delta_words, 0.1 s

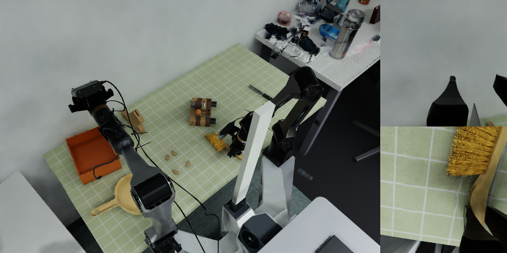R 195 1128 728, -13 99 11, 66 0 75, 22. L -356 751 735, -57 8 82, 82 6 57, 57. Camera 1147, 0 79 61, 100 0 0

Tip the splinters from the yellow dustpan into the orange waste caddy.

R right 0 close 10 L left 23 down 3 near 29 tipaway 2 ccw 4 tipright 12 open 1
